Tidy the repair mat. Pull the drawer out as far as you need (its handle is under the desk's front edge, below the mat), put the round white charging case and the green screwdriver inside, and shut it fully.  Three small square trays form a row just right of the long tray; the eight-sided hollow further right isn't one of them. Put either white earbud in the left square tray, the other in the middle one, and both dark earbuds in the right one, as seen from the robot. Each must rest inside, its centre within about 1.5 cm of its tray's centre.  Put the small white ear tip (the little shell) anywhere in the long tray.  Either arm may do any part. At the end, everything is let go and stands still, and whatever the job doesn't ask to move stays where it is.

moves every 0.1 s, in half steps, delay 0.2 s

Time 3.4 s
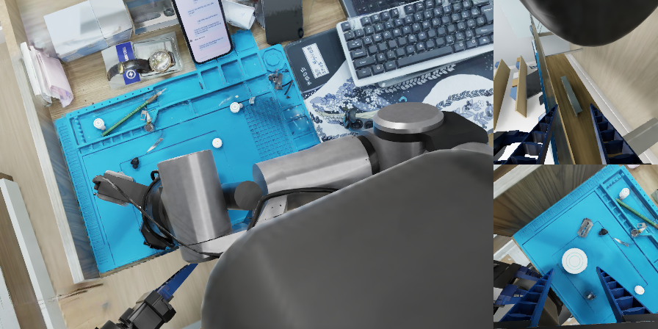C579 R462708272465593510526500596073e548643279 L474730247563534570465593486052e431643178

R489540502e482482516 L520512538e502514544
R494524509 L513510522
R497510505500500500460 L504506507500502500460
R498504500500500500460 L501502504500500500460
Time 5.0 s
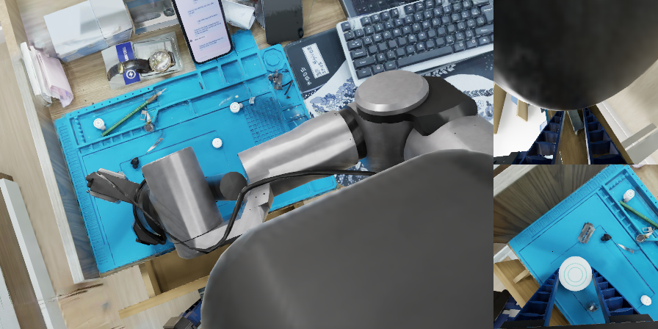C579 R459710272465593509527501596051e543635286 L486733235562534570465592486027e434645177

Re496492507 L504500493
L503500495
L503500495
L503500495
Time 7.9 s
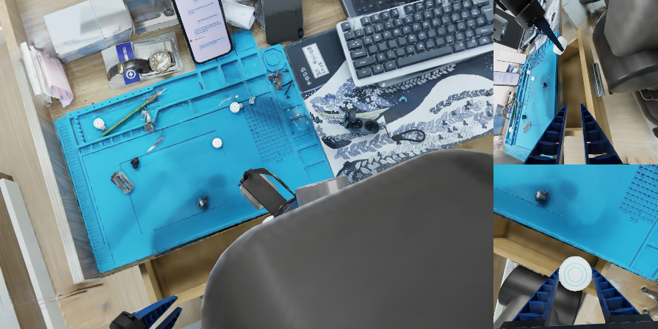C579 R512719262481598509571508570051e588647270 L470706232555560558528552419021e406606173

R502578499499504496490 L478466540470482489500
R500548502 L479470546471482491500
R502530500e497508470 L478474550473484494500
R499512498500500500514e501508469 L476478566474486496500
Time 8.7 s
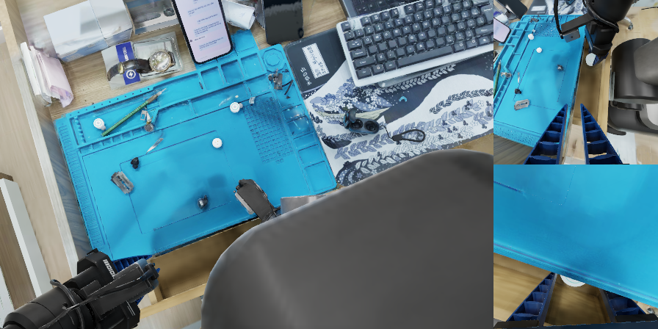C579 R511737262485598510574505567061e584653258 L462698249550576541554510416021e400594188

R502462492 L469508632485496519500
R502420490497496503500 L471510641485496521500
R504390491496492507500e529492501 L469510641483494521500
R502390499495484513500e539480526 L470510643483494521500
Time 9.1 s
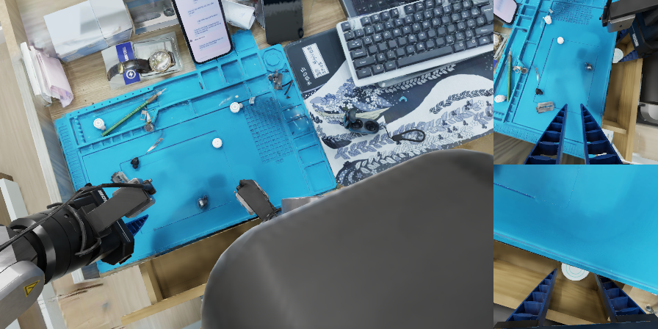C579 R512732261485598510574505567062e585652259 L455701272539587531558503418021e401601206

R504406499490478516500 L471510641483494521500e564540628
R498432516494470515500 L476508630485496519500e575536616
R488452518499468514500 L481506617486494515500
R477470521504460511468 L487502581491494510500
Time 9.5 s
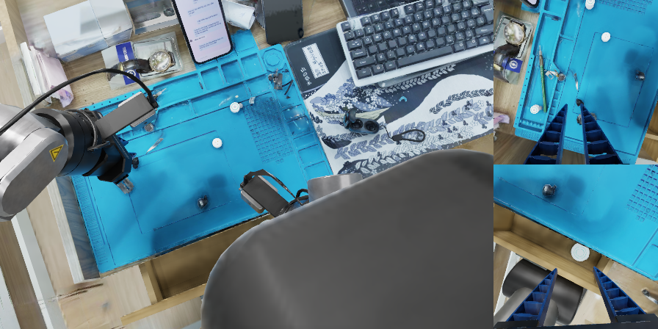C579 R512710260474597499561516578062e592647267 L448706301522596517560500420021e413609234

R468480523504454509468 L493498556497496505500
R460492532508446508480e470460583 L494498525
R453500534510436509500e460454589 L501494513
R454502536512432509500 L501494504
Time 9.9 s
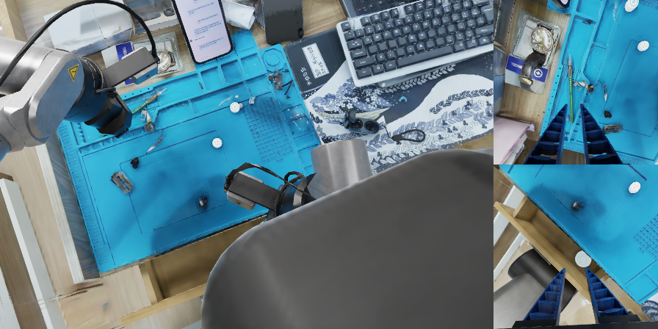C579 R507706263469595492534519592032e592643276 L445707312516598513562500422021e423612246

R452500536510434511500 L503494505
R453502534510434509500 L503494505
R451502534510436509500 L503494505
R448500529508436510500 L501494504
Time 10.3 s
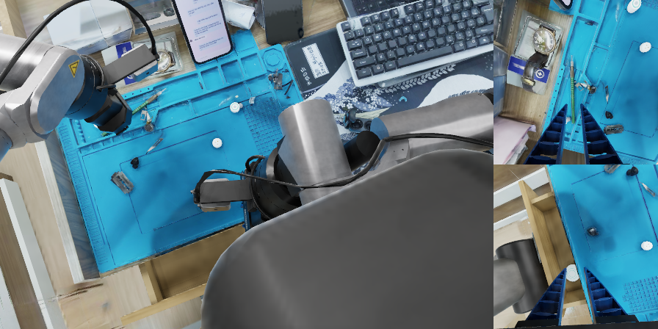C579 R498707268469593482484513598030e583635290 L445707313516598513562500422021e424612247

R448500531508434510500 L501494504
R452500530508440508500 L501496502
R454500528509448506500 L501496502
R467500519505464505500 L501496502
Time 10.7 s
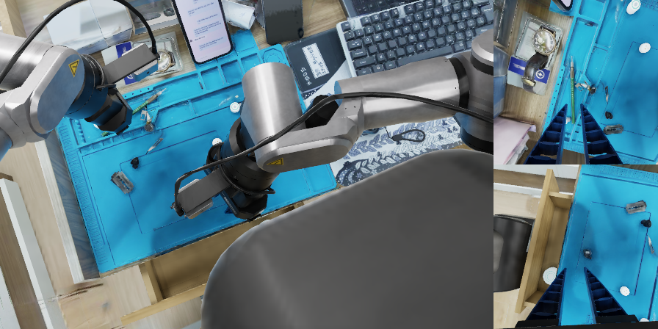C579 R489707274473592473438505579030e571630297 L445707313516598513562500422021e424612247

R479500511503480503500 L501496502
R493502504502492500500 L500496502
R496500499 L500496502
hold
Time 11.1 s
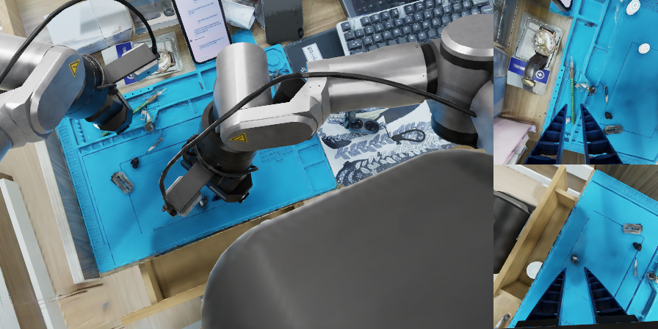C579 R483707278476593471422500563030e563627299 L445707313516598513562500422021e424612247

hold
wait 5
R497514495 L501516502
R494528492 L503530505
R493542486 L505546505
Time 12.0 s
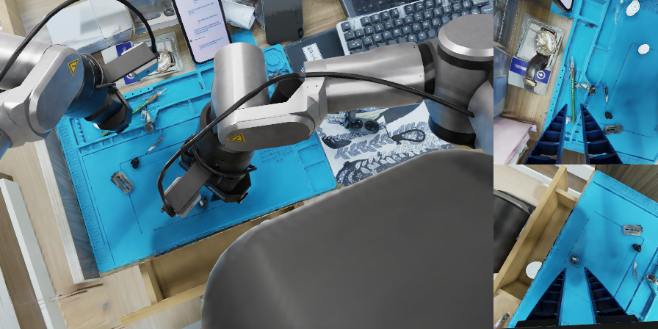C579 R482708277477593471422500562030e562628298 L445707314516598513562500422021e425612247

R493548484 L503554503
R495538486 L504542501
R498526491 L502528499
R499514496500500500470 L500514500500500500480
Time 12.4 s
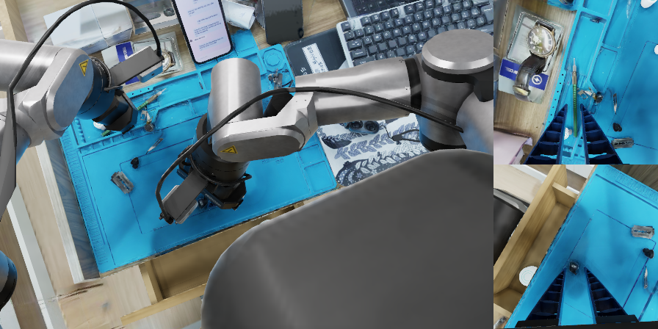C579 R480716275477593471421500562030e559631296 L446715315516598513562500422021e430617249

R500506498500500500470 L500508498498500500480
R500502500500500500484 L500504498500500500493
R500502500500500500485 L500504498500502502494
R500488500500500500485 L500490498500502502494
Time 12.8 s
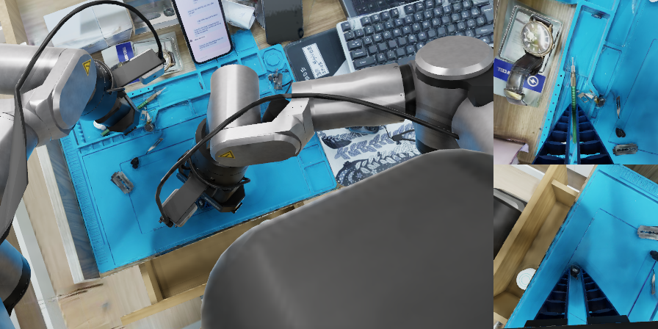C579 R480717275477593471421500562016e559632295 L446717315517598513563500422007e431618250

R500472500 L499476498500500500494
R498466501 L498468500
R498468501 L498470500
R500482502 L500484502
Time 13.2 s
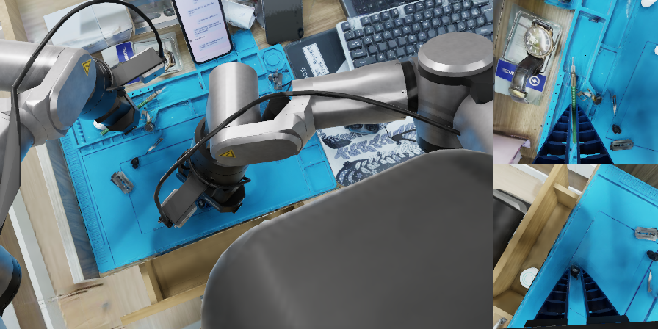C579 R480714274477593470421500562016e559631295 L446714315516598513562500422007e430616249

R500492502 L498496501
hold
hold
hold
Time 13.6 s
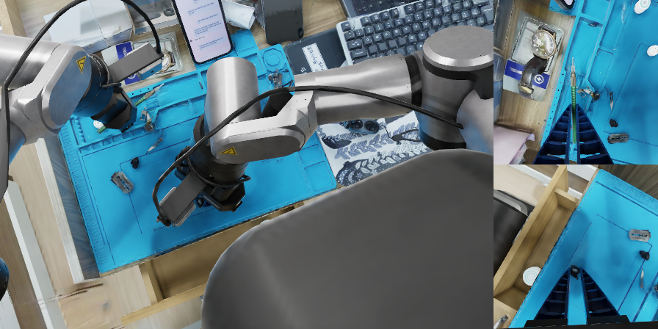C579 R480711274477593471421500562016e560630297 L446711315517598513562500422007e428614249

R504498517500506500490
R509498533500512500490
R523498569500524500490
R532496598500534500490
R539496620500540500490
R539496620500542500490
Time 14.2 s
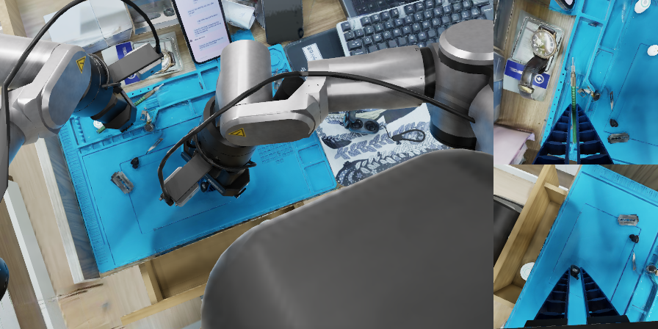C579 R483710284474593473429500570016e564628298 L446711315516598513562500422007e428614249

R543498623500542500490
R541496623500542500490
R543496623500542500490 L508496481500502500495
R541496621500542500490e511498498 L517494465500504500495
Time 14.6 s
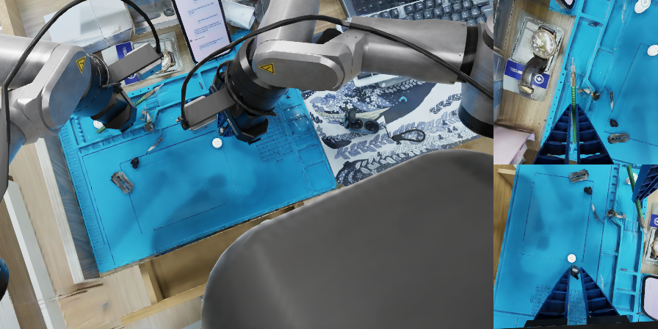C579 R491709309467593482452500588016e572625300 L446711315516598513562500422007e427614248

R539496614500540500490e502500499 L532490427500510498495
R534498600500536500490 L545484398501514496495
R521516569500524500490 L552482377501516494495
R510530544500514500490 L554482375503516495495e444494423
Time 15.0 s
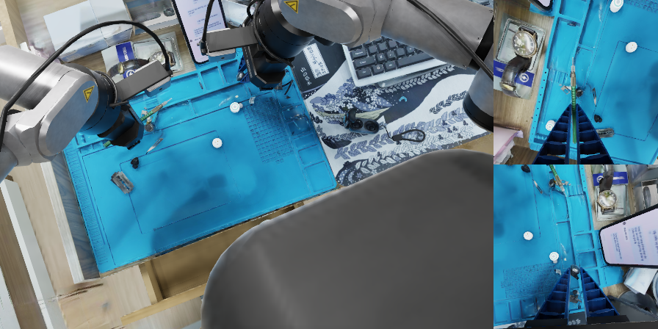C579 R500708335463593493483500598016e574624301 L453708302518597513558500418007e418612240

R502534517498506500490 L557480374503518495495e456500426
R499528506 L559478374501516494495
R496514499500502500514 L554480377501514496495
R498504500500500500510 L554482377501516496495
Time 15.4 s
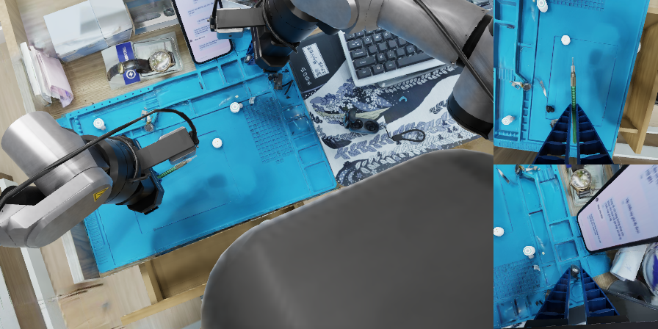C579 R501713341463593495488500599016e571625300 L463704280523597513549500413007e409610227

R502502500500500500506 L546486394501514496495
L540492411501510496495e491516453
R504482499 L531512431500508498495e500530463
R507464497 L527526445498506500495
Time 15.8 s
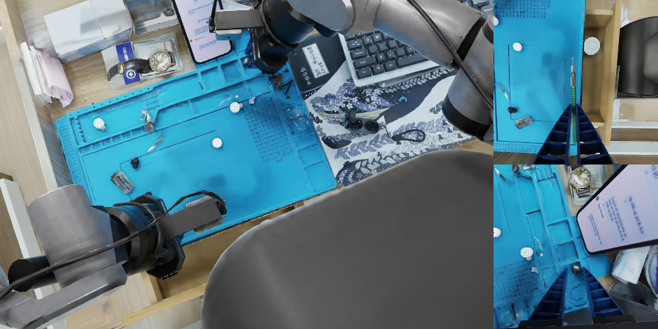C579 R501714341463593496489500599025e570625300 L473701258526596512540501409007e405610218

R504462476502492500504 L521552462498504501495
R498466454502484500500 L516570477499502504495
R492482422500476500500 L511600488498500508495
R486494402500472500500 L510620494498498510494
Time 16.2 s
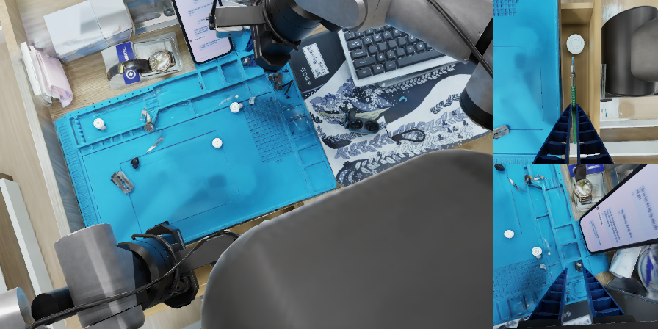C579 R501707336462592494484500599028e575624301 L477711249525596512537502407007e408619214

R489500417498478500500e514518485 L507606496498498508495
R494500447500486498500e507516487 L507586496499500506495e541556493
R495500476 L504554499e529538492
R496502489 L505532497498498501494
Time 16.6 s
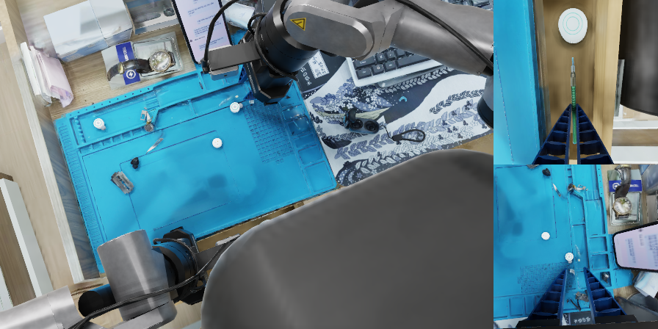C579 R499705321464593489470500595028e579625299 L478732249519598511536504407007e415631214

R503504497 L501514502500498502514
R500504498 L502504500500500500509
L500500498500500500505
hold
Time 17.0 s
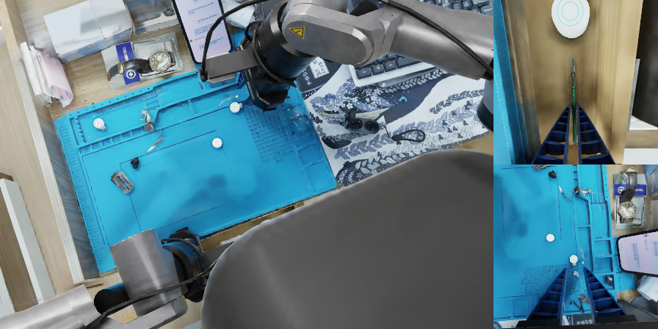C579 R498705320464593489469499595028e579625299 L479736248518598510537503407012e419635214

hold
hold
hold
hold
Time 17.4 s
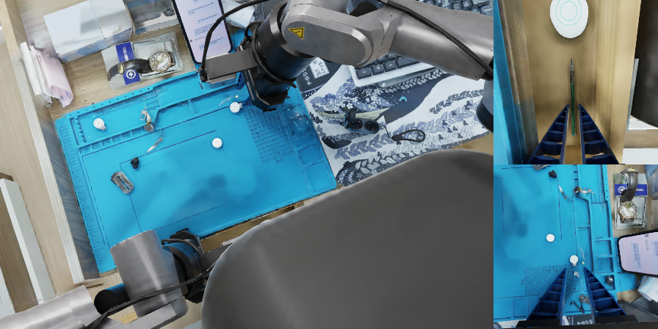C579 R498705320464593489469500595028e579626299 L479736248518598510537503407015e418635213

R497516497 L496482499
R491530496 L494466499
R488542491 L490440498
R484546490 L486418497
R488536491 L485432484505490495486
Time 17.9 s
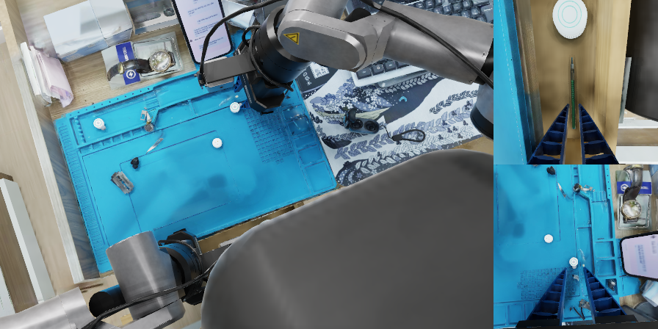C579 R497709320464593489468499595028e577627298 L478731247518598510537503407015e416632212

R494524492 L486452472510478492486
R499512498498500500471 L488480440511464486500
R500506498498500500471 L488492427517454479500
R500500500500502500485 L485500414515454479500
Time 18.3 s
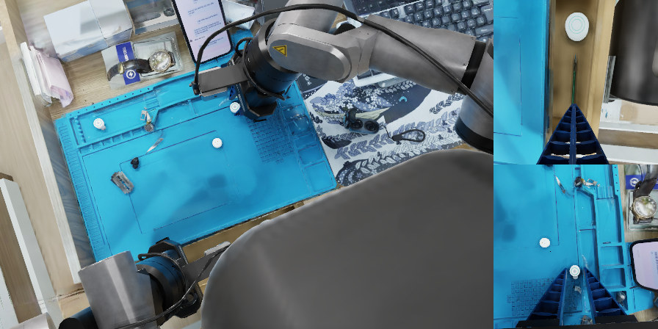C579 R494716318464593489468500595022e574630297 L475719244520596519548507413000e410625203

R500500500500502500485 L485500414514454483500e555474291
R500486500500500500485 L487508431512458484500e614488270
R500470500 L480516438514448483500e646480282
R500464502 L464536442514444483500e650478328
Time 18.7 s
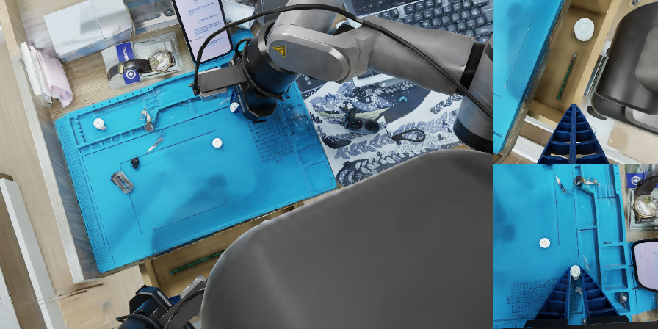C579 R495716318465593488469500595016e574630297 L474717232526588539573508432000e417620169

R497466503 L463550448514444485500e634488384
R498480501 L471556466512448484500
R497490503 L486556490514456483500
R500496502 L489544493509468488500
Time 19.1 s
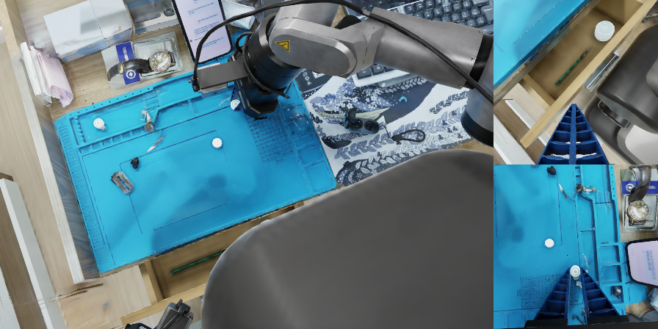C579 R495710318465593488469500595016e575628298 L469725225519580557593504464000e440620144

R500496502 L493528494506480493500
R500496502 L496512499503490497500
R500496502 L499504498
R500496502
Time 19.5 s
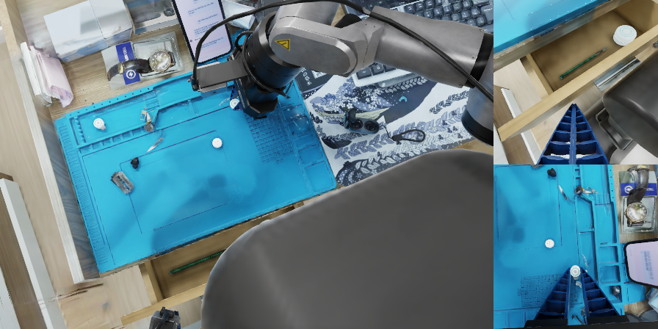C579 R495710318465593488469500595016e576628298 L467732224514576564598500479000e449624142

hold
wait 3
R498498516500506500490 L497502514
R496498534500514500490 L492504525
R493498564500528500490 L484502550
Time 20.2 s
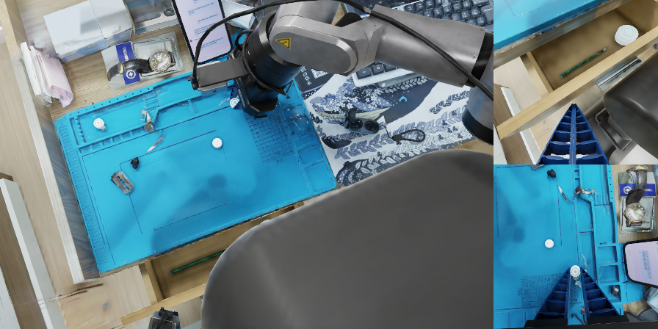C579 R495709319464593489470500595016e575628298 L467732224513576564598500480000e449625142

R488496584500536502490 L477500564
R490512570502528500490 L470494585
R492532543502518500490 L465492597506502501500
R496536516500508500490 L469492589506502501500e482536541
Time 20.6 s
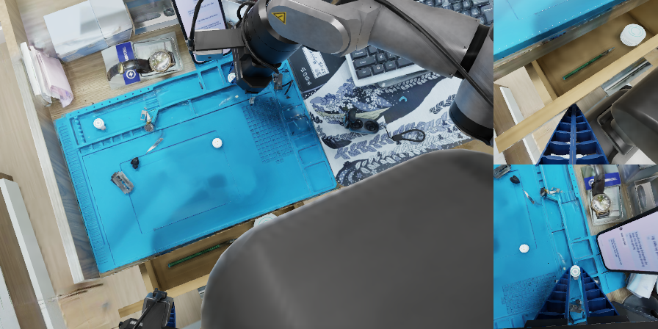C579 R493709332463593496488500599016e571627299 L464734232513577562598499481000e445629147

R501530504 L473492580e491532537
R500518498498500500514 L480492557
R501508496498500500509 L484492541
R500504498500500500506 L491496522
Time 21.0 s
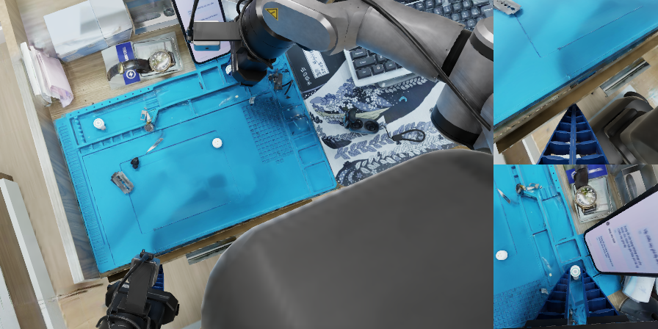C579 R492715336462592498494500600017e567628298 L458733248514576563598499480000e441635154

L495498513
R504484499 L499494494
R509466498 L501488478
R507464479501494496500 L502474457500500500540
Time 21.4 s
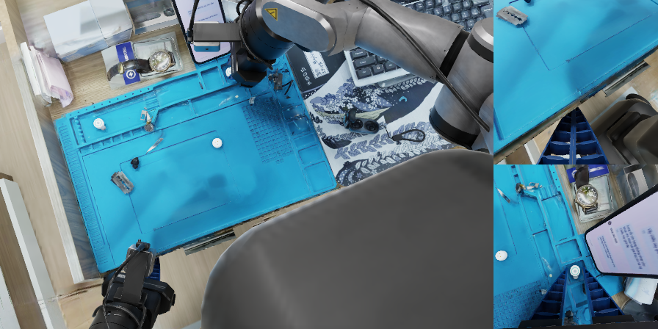C579 R492714335462592498494500600025e568628299 L457732249513576564598500480000e440634155

R502468457501488494500 L501460445500500500540
R491484416502478492500 L495442452500500500529
R487496388502470490500e510520486 L491432461500500500509
R486504377500468490500e500524484 L489446477e501454469
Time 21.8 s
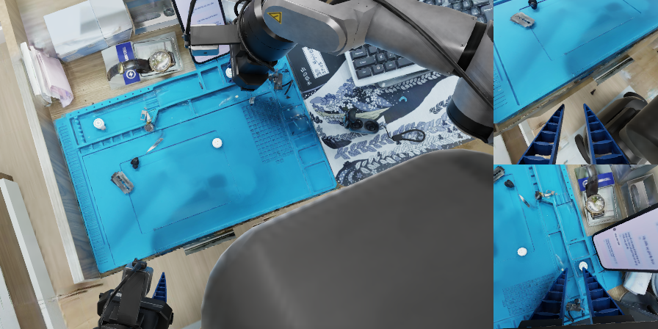C579 R492707327466594496487499599025e571627299 L457724240513576564598499480039e440627148

R484502385500472492500 L493466484e505470479
R490502420501480494500 L496484493
R492502447501488496500 L499496498
R499504477500494498500
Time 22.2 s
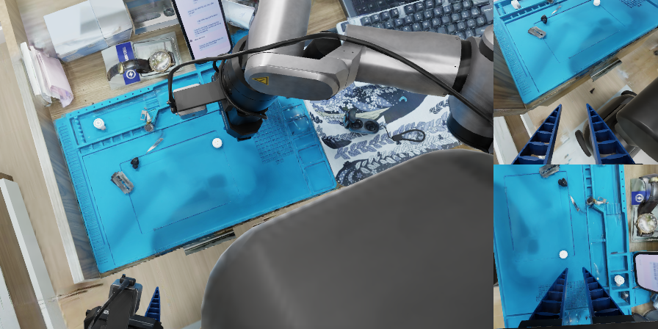C579 R490707306473596491468500595025e571629297 L456716237513575564598500480040e440619143

R498502489
hold
hold
hold
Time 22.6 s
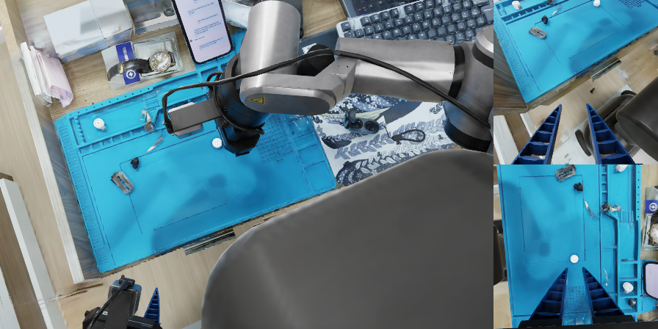C579 R489707303474596491466500594025e570630297 L455716236513575564598500480040e439619143

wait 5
R496516499
R493532496
R491544496
R489550495
R493538496
R497526497
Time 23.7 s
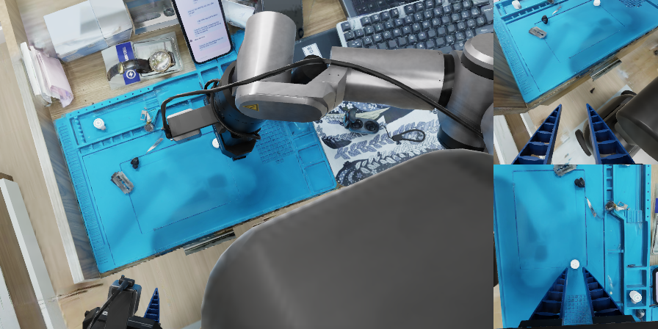C579 R487713302473596491465500594025e568632295 L455716236513575564598500480040e439619143

R498512500
R500506500
R500502502500500500475
R500502502500500500475
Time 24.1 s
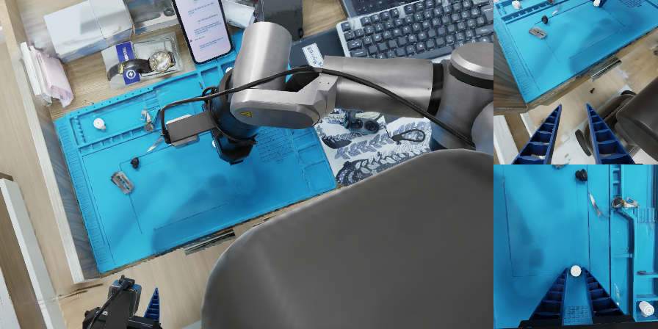C579 R487718302474596490466500594025e566634294 L455716237513575564598500480040e439619143

R500500500500500500485
R500500500500502498485
R500486500500502498485
R500472500
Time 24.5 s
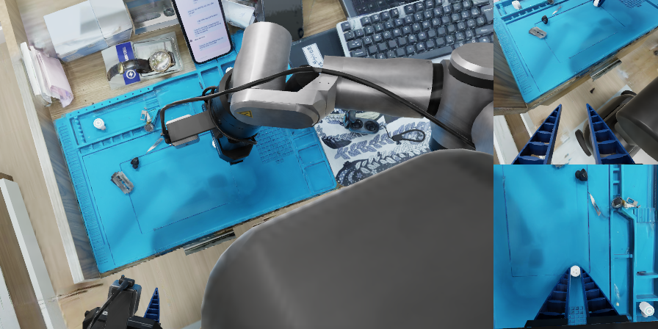C579 R487718302474596490466500594016e566634294 L456716237513575564598500480040e439619143

R497466505
R497466505
R497480505
R497492505e502488509
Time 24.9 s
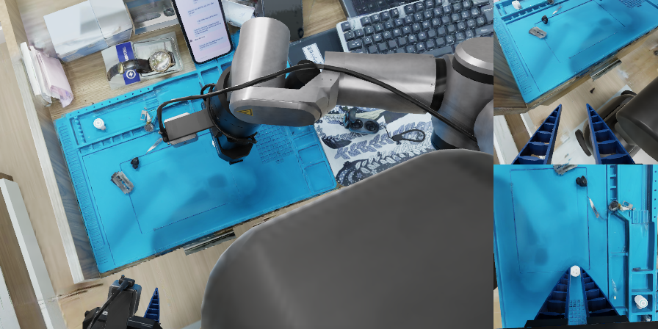C579 R487713301475596490466501594016e567632295 L456716237513575564598500480040e439619143

R499498504e503490507
R501498504
hold
R499498504
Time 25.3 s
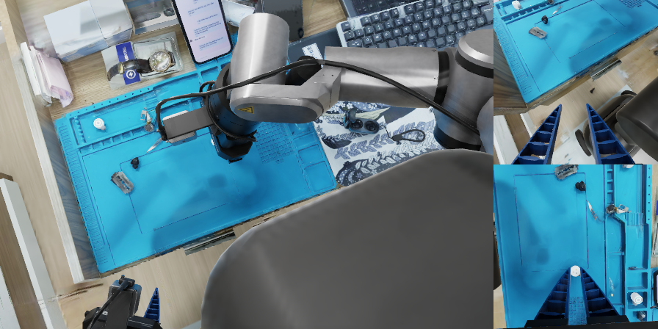C579 R487712301474596490466500594016e567631296 L456716237513575564598500480040e439619143

R499498504
R499498504
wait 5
R495500511500508500490
R489500520500516500490
R471496543500536502490
